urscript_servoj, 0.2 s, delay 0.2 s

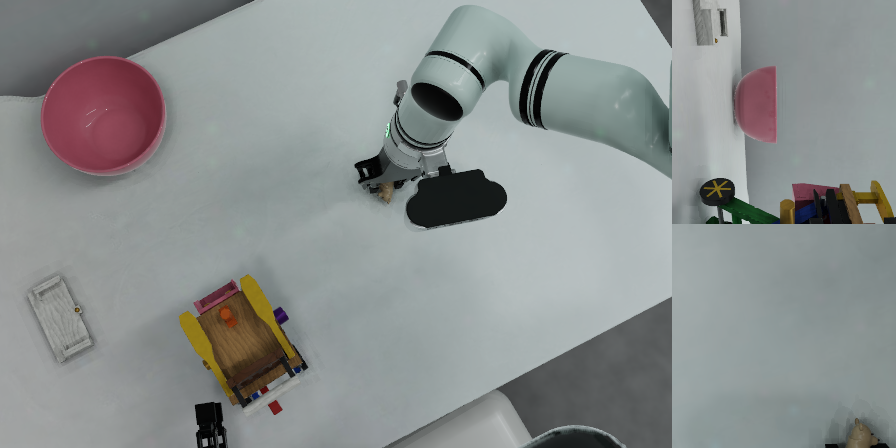R joints 60 101 -145 -41 80 56 227, 389 -149 16, 6 11 -99, 26 96 12, 24. L joints 30 -129 109 29 -161 -85 -274, 230 146 126, 95 -32 0, 0 0 100, 41. Camera 171 35 949, 21 -11 -97, -47 -88 0
servoj([1.0525, 1.7638, -2.5348, -0.7215, 1.4041, 0.9740, 3.9573]) # right
rq_move(156) # right
servoj([0.5289, -2.2559, 1.9013, 0.5136, -2.8104, -1.4846, -4.7857]) # left
rq_move(85) # left

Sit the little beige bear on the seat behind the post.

servoj([1.0425, 1.6262, -2.4685, -0.8941, 1.4850, 1.0656, 3.9968]) # right
rq_move(255) # right
servoj([0.6648, -2.2080, 1.9239, 0.7841, -2.7216, -1.3410, -4.6274]) # left
rq_move(160) # left
